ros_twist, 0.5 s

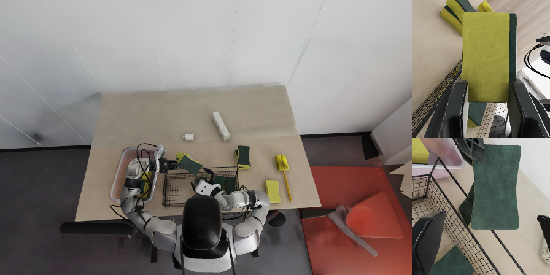R 251 40 206, 70 64 -31, 70 -54 46, 79. L 308 125 195, 20 -92 -32, -66 -37 65, 27. Camera -82 -21 1110, 50 3 -86, 3 -100 -2

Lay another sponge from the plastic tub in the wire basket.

right_twist: {linear: {x: -0.001, y: 0.001, z: 0.001}, angular: {x: 0.00, y: 0.00, z: 0.00}}
right_gripper: {position: 0.080}
left_twist: {linear: {x: -0.008, y: -0.024, z: -0.018}, angular: {x: -0.06, y: 0.03, z: -0.08}}
left_gripper: {position: 0.010}
